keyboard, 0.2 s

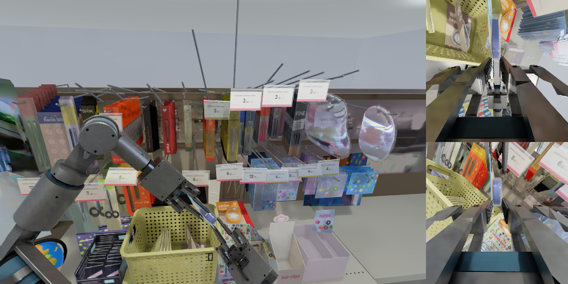R 22 457 498, -44 4 90, 69 -62 36, 18. L -25 401 492, 59 78 22, 69 -63 36, 18. Base. Camera 745, 1 34 94, 100 -2 0

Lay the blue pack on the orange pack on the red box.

R> x18 L> r1 z33
